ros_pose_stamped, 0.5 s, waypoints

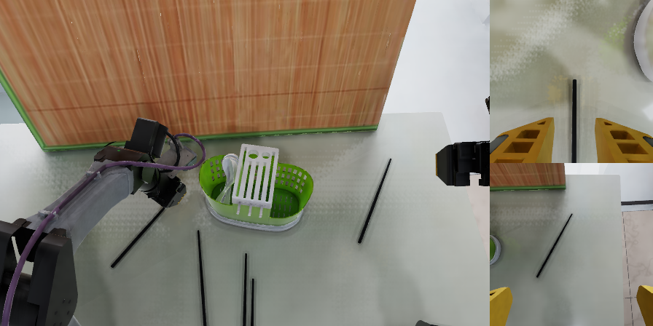R 275 -358 315, 49 -2 -87, -1 -100 1, 93. L 367 179 49, 20 -18 -96, -65 -76 1, 28. Camera 32 22 849, 44 -2 -90, -5 -100 -1
right_pose: {position: {x: 0.2749, y: -0.3577, z: 0.3151}, orientation: {x: 0.968, y: -0.005, z: 0.252, w: 0.008}}
right_gripper: {position: 0.0930}
left_pose: {position: {x: 0.3668, y: 0.1786, z: 0.0485}, orientation: {x: 0.931, y: -0.340, z: 0.125, w: 0.049}}
left_gripper: {position: 0.0280}

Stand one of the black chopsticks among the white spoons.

right_pose: {position: {x: 0.2747, y: -0.3577, z: 0.3152}, orientation: {x: 0.968, y: -0.005, z: 0.252, w: 0.008}}
left_pose: {position: {x: 0.3687, y: 0.1753, z: 0.0112}, orientation: {x: 0.931, y: -0.340, z: 0.127, w: 0.050}}
left_gripper: {position: 0.0279}
